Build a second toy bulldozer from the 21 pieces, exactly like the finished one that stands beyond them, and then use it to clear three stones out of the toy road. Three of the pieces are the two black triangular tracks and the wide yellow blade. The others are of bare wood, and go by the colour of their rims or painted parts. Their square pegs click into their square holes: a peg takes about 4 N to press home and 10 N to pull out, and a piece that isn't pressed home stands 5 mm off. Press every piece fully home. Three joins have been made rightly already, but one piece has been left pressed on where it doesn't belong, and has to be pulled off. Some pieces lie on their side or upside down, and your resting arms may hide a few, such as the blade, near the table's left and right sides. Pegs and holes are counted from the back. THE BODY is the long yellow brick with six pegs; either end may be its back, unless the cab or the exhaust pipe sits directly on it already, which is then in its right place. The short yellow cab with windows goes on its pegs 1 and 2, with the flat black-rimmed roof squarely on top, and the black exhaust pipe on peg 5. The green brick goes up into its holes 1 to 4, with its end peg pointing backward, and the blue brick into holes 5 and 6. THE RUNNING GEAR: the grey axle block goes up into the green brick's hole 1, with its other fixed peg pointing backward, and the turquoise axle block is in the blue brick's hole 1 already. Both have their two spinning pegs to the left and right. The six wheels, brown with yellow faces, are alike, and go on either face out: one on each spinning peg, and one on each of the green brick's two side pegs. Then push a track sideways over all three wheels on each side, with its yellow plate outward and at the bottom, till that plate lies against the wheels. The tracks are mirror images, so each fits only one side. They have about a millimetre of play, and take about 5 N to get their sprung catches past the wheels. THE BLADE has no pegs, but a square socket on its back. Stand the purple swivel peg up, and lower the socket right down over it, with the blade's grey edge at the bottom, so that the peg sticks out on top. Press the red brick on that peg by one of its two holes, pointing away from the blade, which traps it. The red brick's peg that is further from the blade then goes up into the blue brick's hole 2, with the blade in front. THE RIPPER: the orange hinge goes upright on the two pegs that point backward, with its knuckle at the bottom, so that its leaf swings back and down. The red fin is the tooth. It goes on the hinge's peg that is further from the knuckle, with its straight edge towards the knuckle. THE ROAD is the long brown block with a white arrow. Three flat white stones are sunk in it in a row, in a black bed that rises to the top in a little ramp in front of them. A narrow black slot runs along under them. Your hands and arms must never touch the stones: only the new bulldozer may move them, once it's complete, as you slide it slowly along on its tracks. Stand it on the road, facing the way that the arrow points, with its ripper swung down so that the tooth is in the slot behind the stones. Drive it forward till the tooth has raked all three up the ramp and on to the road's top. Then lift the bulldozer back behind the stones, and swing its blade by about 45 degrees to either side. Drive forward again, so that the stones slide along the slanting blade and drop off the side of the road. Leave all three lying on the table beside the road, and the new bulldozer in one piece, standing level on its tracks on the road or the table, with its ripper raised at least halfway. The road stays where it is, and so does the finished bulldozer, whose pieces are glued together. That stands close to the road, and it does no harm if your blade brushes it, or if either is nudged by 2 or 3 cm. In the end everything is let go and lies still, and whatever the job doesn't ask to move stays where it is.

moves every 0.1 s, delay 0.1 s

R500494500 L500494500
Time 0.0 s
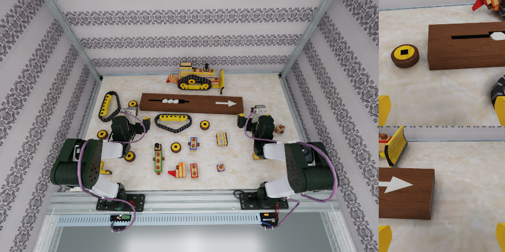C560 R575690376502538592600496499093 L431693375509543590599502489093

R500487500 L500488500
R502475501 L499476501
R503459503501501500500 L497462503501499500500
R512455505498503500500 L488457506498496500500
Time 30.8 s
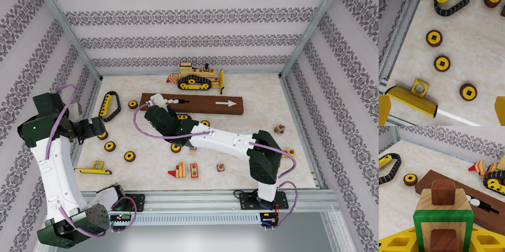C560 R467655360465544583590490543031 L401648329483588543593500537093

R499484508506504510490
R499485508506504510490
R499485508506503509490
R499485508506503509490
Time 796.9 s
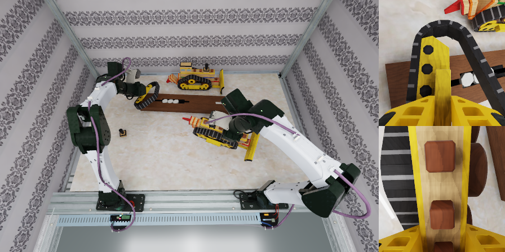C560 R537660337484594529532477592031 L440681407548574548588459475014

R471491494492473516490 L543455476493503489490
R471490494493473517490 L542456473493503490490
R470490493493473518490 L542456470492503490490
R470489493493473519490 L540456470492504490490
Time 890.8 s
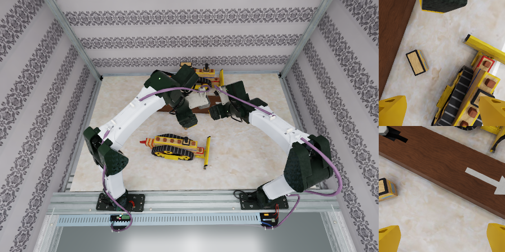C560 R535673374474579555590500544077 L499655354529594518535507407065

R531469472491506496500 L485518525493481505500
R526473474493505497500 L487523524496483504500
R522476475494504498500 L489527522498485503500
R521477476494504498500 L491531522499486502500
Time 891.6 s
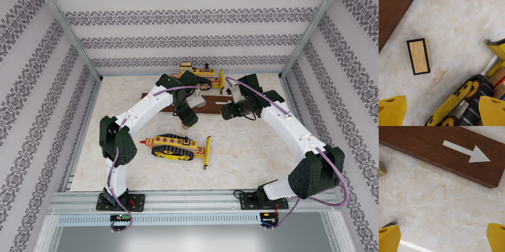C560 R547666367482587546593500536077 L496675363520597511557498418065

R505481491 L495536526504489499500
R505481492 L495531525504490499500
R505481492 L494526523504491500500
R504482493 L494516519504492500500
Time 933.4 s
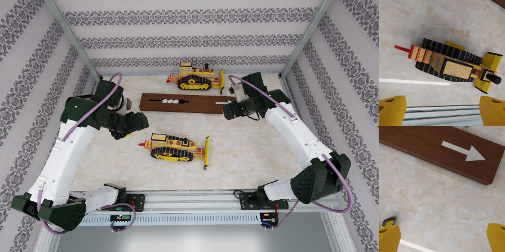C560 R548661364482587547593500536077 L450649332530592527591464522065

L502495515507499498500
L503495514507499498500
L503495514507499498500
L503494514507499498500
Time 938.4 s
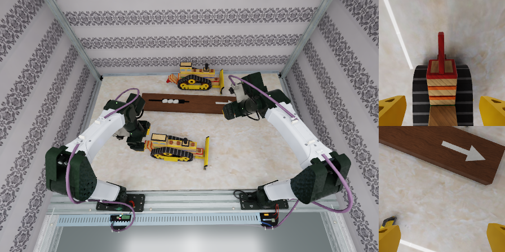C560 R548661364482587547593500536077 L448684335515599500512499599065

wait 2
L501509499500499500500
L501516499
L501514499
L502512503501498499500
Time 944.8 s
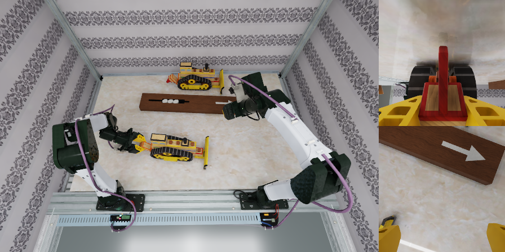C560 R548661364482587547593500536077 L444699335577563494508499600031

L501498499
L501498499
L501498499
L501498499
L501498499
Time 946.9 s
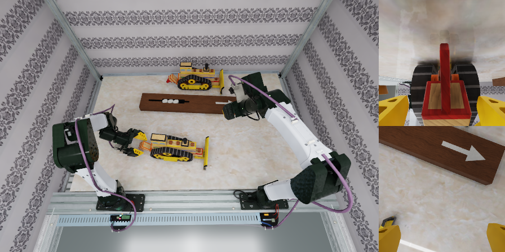C560 R548661364482587547593500536077 L444699335578562493511496599061

L500501502498497501500
L500500502499497501500
L500500502499497501500
L500500502499497501500
L500501502498497501500
L500500503499497501500
L499501502
L500501502
L500500502
L500500502
L500500502
L500501502
L500501502
L500500502
L499500502
L500501502
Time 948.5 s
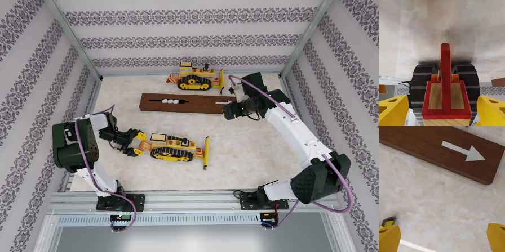C560 R548661364482587547593500536077 L444699335578562493511498599061

L500501502
L500500502
L499501502
L500501502
L500500502
L500501502
L500501502
L499501502
L500500502
L500501502
L494496503
L488491503
L475482504500499502500
L464475504501501503500
L459481499501507509500
L460490490500513514500
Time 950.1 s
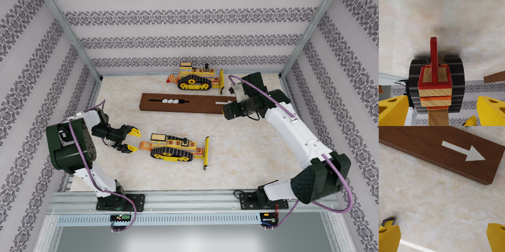C560 R548661364482587547593500536077 L434692339576565499508493599061

L463499483498517518500
L462502482498518520500
L458502483498518521500
L456500484498518522500
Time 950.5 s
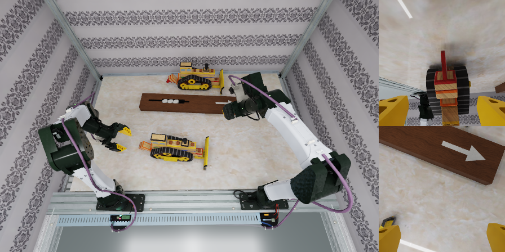C560 R548661364482587547593500536077 L424691336563577490523494597061

L454498483498519523500
L452496483497519523500
L451493482496519523531
L449489482496519523531
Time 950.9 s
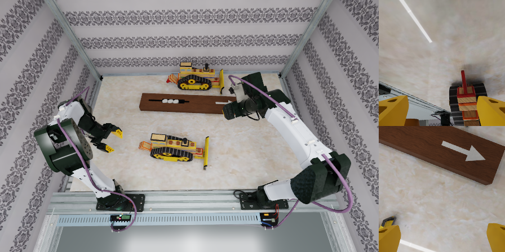C560 R548661364482587547593500536077 L411690333544588481539500592076

L452487483495519523516
L455485483494520523500
L467486488495520524500
L477487491497520524500
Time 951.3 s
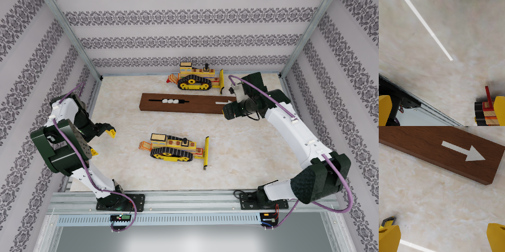C560 R548661364482587547593500536077 L400687330524593472553512584092

L487487496499520524500
L494486501502520524500
L497488503504519525500
L496490505505518525500
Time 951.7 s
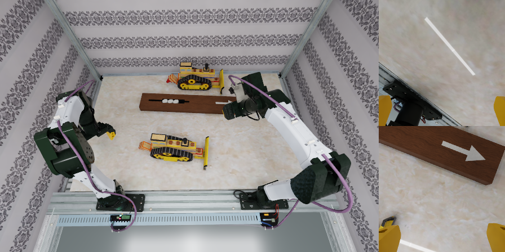C560 R548661364482587547593500536077 L400683329501595467566524571092

L495490510508517526500
L493489515510516526500
L494487517512515526500
L494486519514514526500
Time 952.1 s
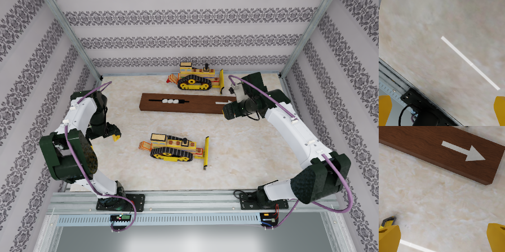C560 R548661364482587547593500536077 L403681330479593472575534557092

L496484520516514526500
L497482521518513526500
L499480522520513525500
L500478523522512524500
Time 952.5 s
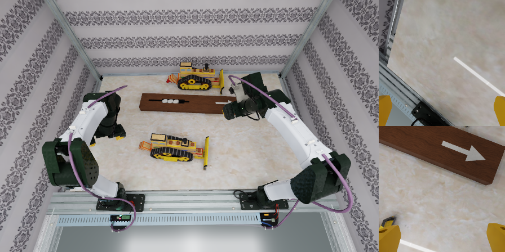C560 R548661364482587547593500536077 L406677333458590485577544546092

L501476523523512523500
L503474524524512522500
L505473524526511521500
L507471524527511521500
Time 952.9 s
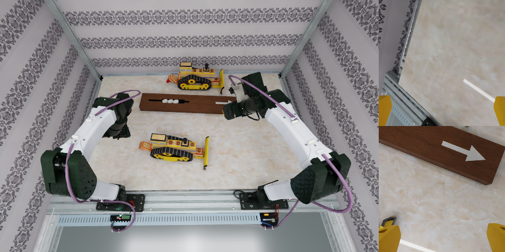C560 R548661364482587547593500536077 L410673336443582504577551538092

L509469522529511519500
L510467522530510518500
L512465520532510516500
L514463519533509515500
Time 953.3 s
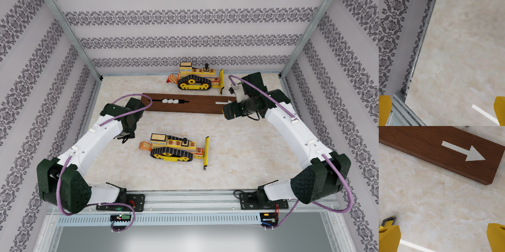C560 R548661364482587547593500536077 L416667339435571526575557534092

L516462517534509513500
L517461515535509511500
L517460512536508509500
L518459509537508508500
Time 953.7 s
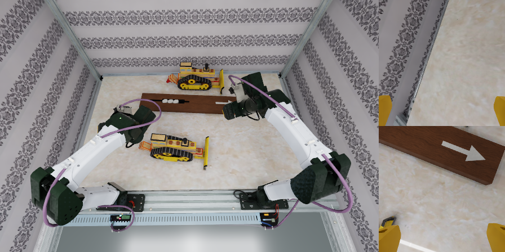C560 R548661364482587547593500536077 L422660340433557548574559533092

L519457507537508506500
L519457504538508504500
L519456500538507501500
L519456497538507499500
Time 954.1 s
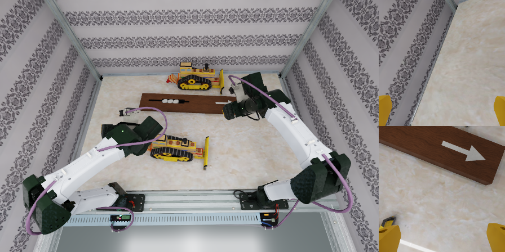C560 R548661364482587547593500536077 L429652339439539569575556535092

L516463497533505496500
L512472497528503494500
L509478499523501493500
L509482499521501492500
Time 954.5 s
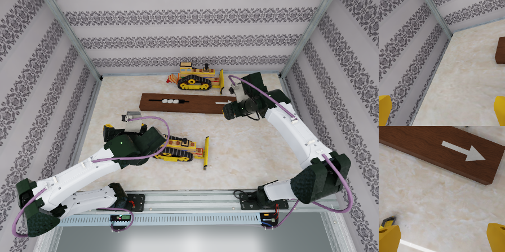C560 R548661364482587547593500536077 L434647337445527579578551536092

L508483499520501492500
L508483498519501491500
L507483498518501491500
L505484499517499491500
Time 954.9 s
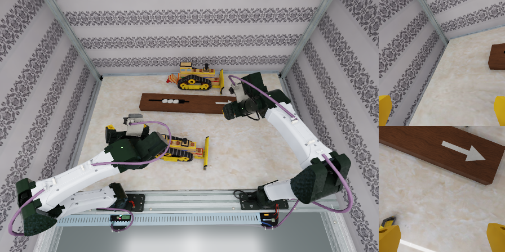C560 R548661364482587547593500536077 L436647336449524582580548536092

L502485500515498492500
L501485501514497493500
L500486501513498494500
L501485501513498494500
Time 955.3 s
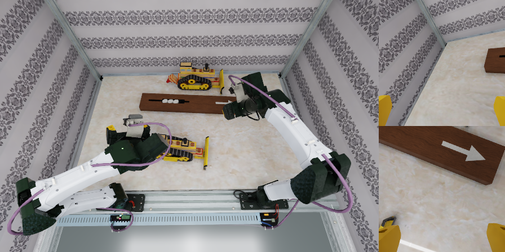C560 R548661364482587547593500536077 L437646336450523583582545536092

L501486501513498495500
L501486501512498495500
L500486501512498495500
L501486501512498495500
L501486501512498495500
L501486501512498495500
L500486501512498495500
L501486501512498495500
L500487501511498495500
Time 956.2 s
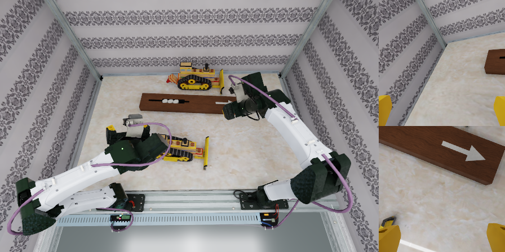C560 R548661364482587547593500536077 L437646336450522584582544537092

L500488501511498495500
L501489501510498495500
L501489500510498495500
L500489500510498496500
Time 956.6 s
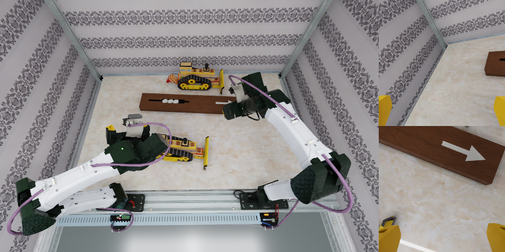C560 R548661364482587547593500536077 L437645336450521584582543538092

L501489501509499496500
L500489501509499497500
L500490501508499498500
L500490500508498498500
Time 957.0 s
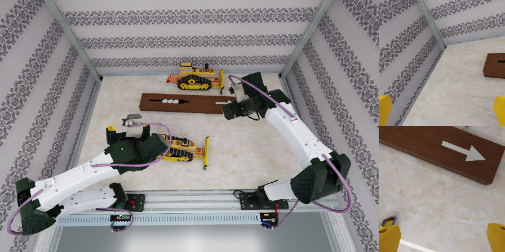C560 R548661364482587547593500536077 L437645336450521584583541539092

L500490501508498498500
L500490501508498498500
L500490501508499498500
L512498497507505493500
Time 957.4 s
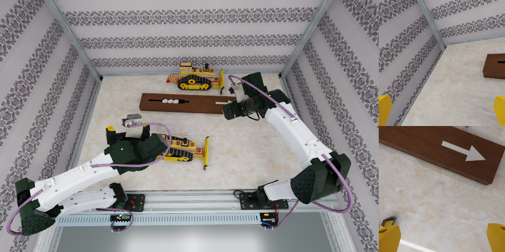C560 R548661364482587547593500536077 L437645336450521584583540539092

L523506492506510489500
L532514487504515484500
L533520485502515480500
L532523483499515478500
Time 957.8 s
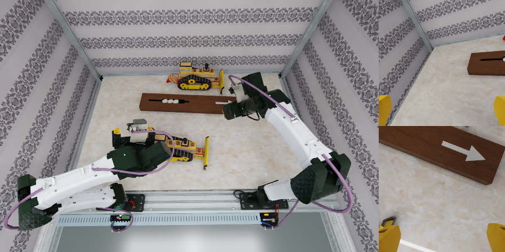C560 R548661364482587547593500536077 L446649332465524591590535525092

L532524481497515477500
L522516487499510481500
L522516485498509481500
L524518483496510480500
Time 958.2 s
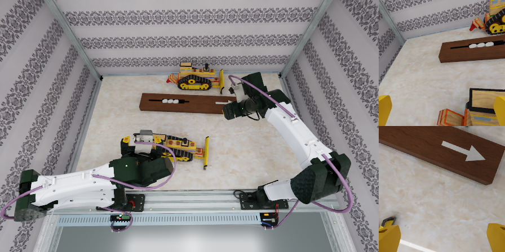C560 R548661364482587547593500536077 L453656328481532593596526511092

L522514485497509482500
L519516485496508482500
L519514486496507482500
L521515485495508482500
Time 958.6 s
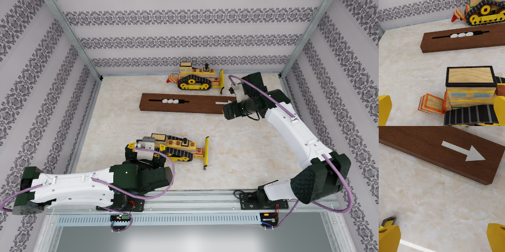C560 R548661364482587547593500536077 L458662322494539592599517499092

L517510490497505485500
L514508500498503486500
L512506507499501488500
L512505510500502489500
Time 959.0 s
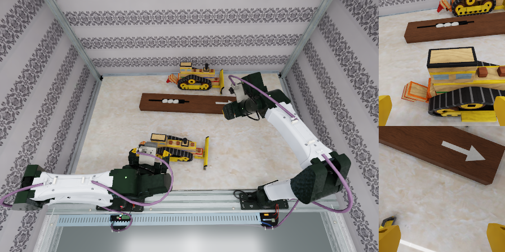C560 R548661364482587547593500536077 L461667319503545589599510491092

L512501510501501490500
L512499509502502491500
L511497510503501492500
L509497511503500492500
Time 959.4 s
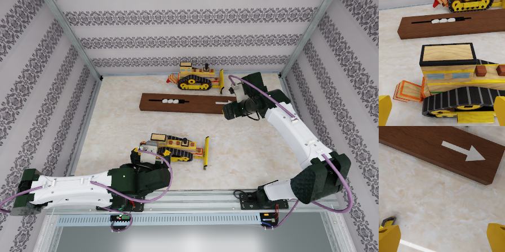C560 R548661364482587547593500536077 L462670322506546588599507490092

L508496512503500492500
L508495511503500492500
L508493508503500492500
L508492506504500492500
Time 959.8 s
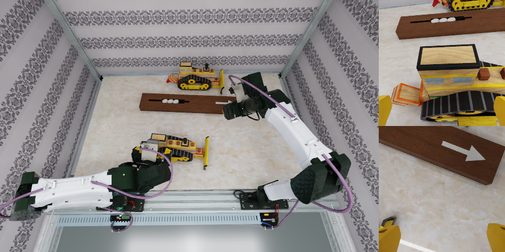C560 R548661364482587547593500536077 L463671324506547588599507490092

L507492505504500492500
L506493505503499493500
L505492504503499493500
L505492504503498492500
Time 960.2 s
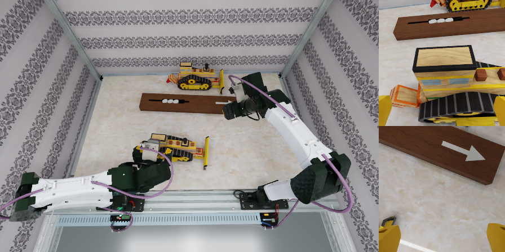C560 R548661364482587547593500536077 L463671324507547588599507488092

L505492504503498492500
L505492504503498492500
L505492504503498493500
L505492504503499493500
L505492504503499493500
L505492504503498492500
L505492504504498492500
L505492505504498492500
L505492505504498493500
L504492504503498493500
L504492504503498493500
L504492504503498493500
L504492504503498493500
L504492504503498493500
L504492504503498493500
L504492504503498493500
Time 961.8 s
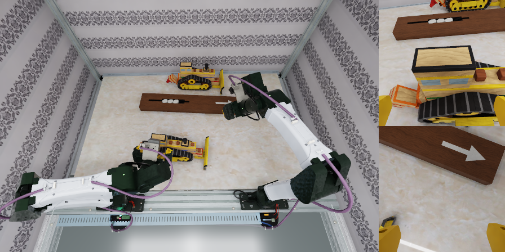C560 R548661364482587547593500536077 L464671324508546588599505488092

L503493504503499494500
L502494503503499496500
L501496502502499497500
L500498501
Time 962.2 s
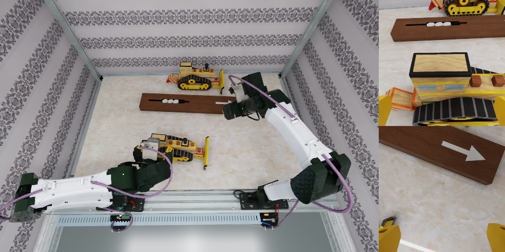C560 R548661364482587547593500536077 L465670325509545589599501489092

L500498501
L500498501
L501502507
L503506512
L504509517
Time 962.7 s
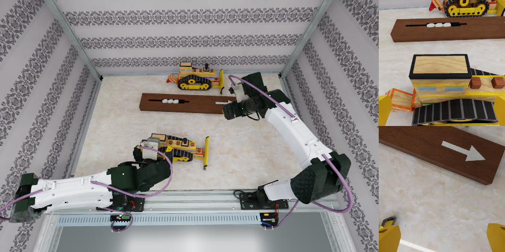C560 R548661364482587547593500536077 L464670327508544590600501491092

L507510518
L509508518501503499500
L510507517501504499500
L511504513501504498500
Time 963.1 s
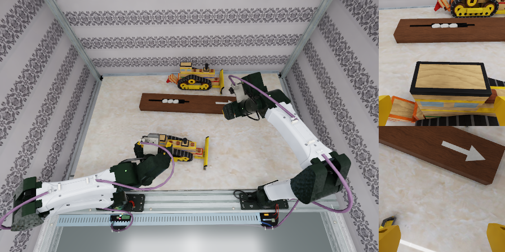C560 R548661364482587547593500536077 L463674332505544590600502493092

L511503511501504498500
L510503510501504498500
L508504510501503499500
L507504510501503499500
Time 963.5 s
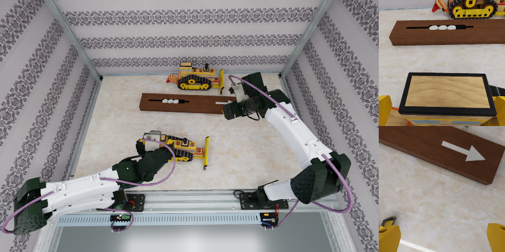C560 R548661364482587547593500536077 L464675335506543590600501492092

L507503507501503499500
L507502505501503498500
L507501502500503498500
L504499501501502499500
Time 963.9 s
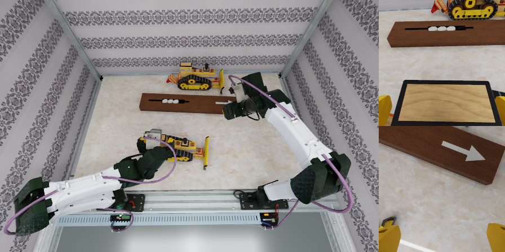C560 R548661364482587547593500536077 L465675337507543590600501491092

L502498501
L501498501
L501498501
L502498501
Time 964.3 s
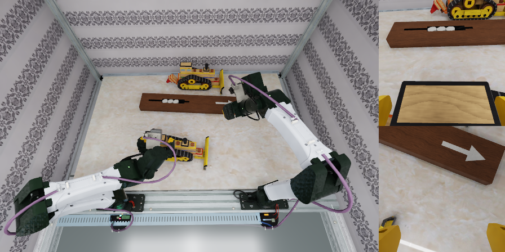C560 R548661364482587547593500536077 L465675337507543590600502491092

L502498501
L502498500
L502498500
L503498500
L503498500
L502498500
L502498500
L503498500
L503498500
L503498500
L502498500
L502498500
L503498500
L503498500
L502498500
L502498500
L502498500
L503498500
L502498500
L502499500
L502499500
L502499500
L502499501500500499460
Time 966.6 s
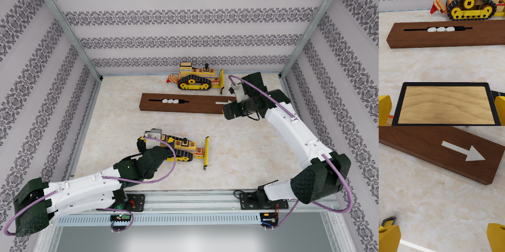C560 R548661364482587547593500536077 L465675337508543590600502491092

L502499501500500499460
L502499500501500499460
L501499501501500499460
L501499501501500499460
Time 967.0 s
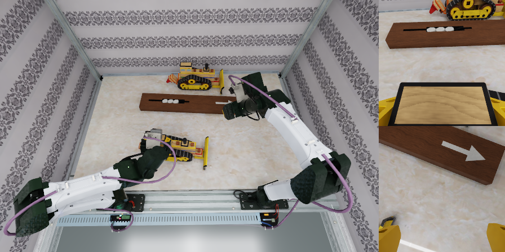C560 R548661364482587547593500536077 L465675337508543590600501490063

L501499501501499499460
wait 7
L501491501
L500483500
L500474501
L499464501
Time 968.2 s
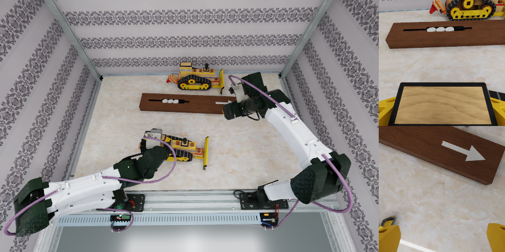C560 R548661364482587547593500536077 L465675337508543590600502490063

L500458501
L501453501502500496490
L502452502504499494490
L503451503505499492490
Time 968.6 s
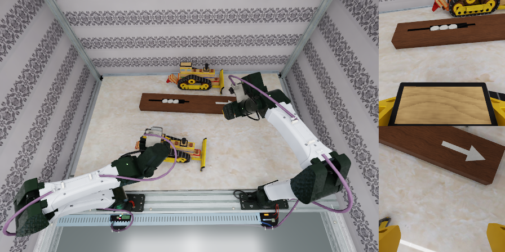C560 R548661364482587547593500536077 L464671337504548588599509490063

L504450503506499490490
L504448504507499489490
L505451505508499487490
L506453505508499486490
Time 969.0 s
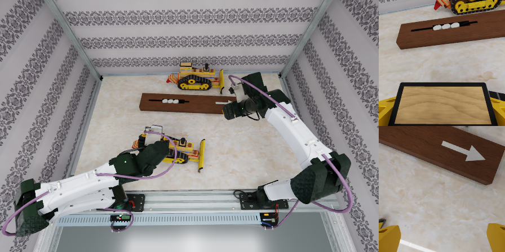C560 R548661364482587547593500536077 L463669336503550586599513489063

L507455505509499485490
L508455505509499485490
L507455505509499485490
L507455506509499485490
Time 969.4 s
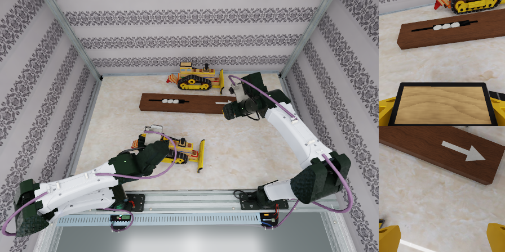C560 R548661364482587547593500536077 L463669336503550586598514489063

L507455506509499485490
L508455505509499485490
L508455505509499485490
L508455505509499485490
L507455506509499485490
L507455506509499485490
L507455506509499485490
L508455505509499485490
L508455505509499485490
L508455505509499485490
L507456506509499485490
L507456506509499485490
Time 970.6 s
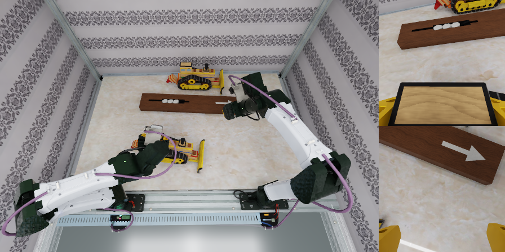C560 R548661364482587547593500536077 L463668336502551586598514489063

L507456506509499485490
L508456505509499485490
L508456505509499485490
L508456505509499485490
L507456506509499485490
L507456506509499485490
L508458506509499485490
L508462505508499486490
L508464505508499486490
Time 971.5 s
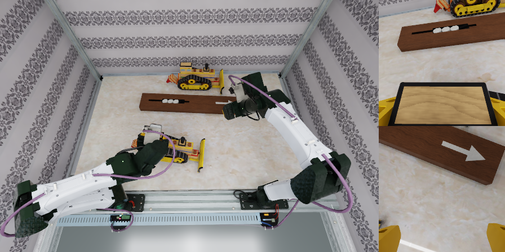C560 R548661364482587547593500536077 L463666336504550587599512489063

L507464506508499487490
L507464506508498486490
L508464506508498486490
L508464505508499486490
L507464506508498486490
L507464506508498486490
L507464506508498486490
L507464506508498486490
L507464506508498486490
L507467505507498487490
L505475504506499489490
